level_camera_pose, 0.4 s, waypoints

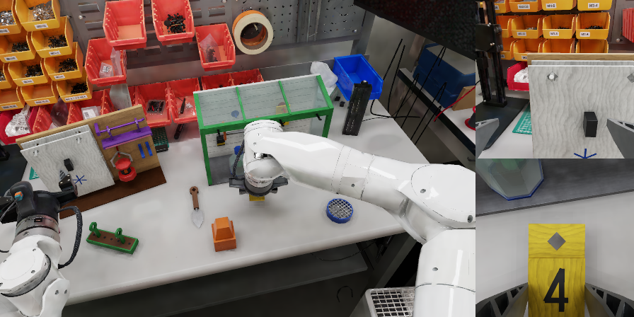R 27 728 551, -3 93 37, 100 2 4, 41. L -469 563 477, -40 16 90, 91 0 41, 82. Camera 774, -3 73 69, 100 3 0
R507682388497593537600502504041 L383641369460516590591500541082

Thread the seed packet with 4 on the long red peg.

R513678395492578562600504508000 L383641369460516590591500541083
